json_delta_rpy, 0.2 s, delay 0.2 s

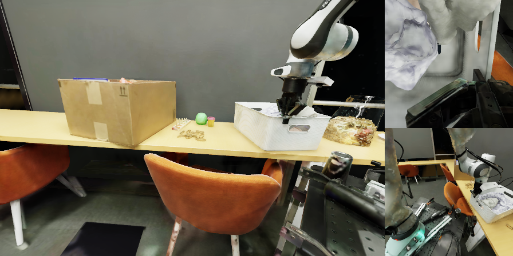R 471 -285 144, 1 1 -100, -77 64 0, 5. Camera 348 417 292, 63 -71 -31, -74 -68 5

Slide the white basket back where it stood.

{"arm": {"position": {"x": -0.5, "y": 0.8, "z": -0.3}, "grip": 0.00}}
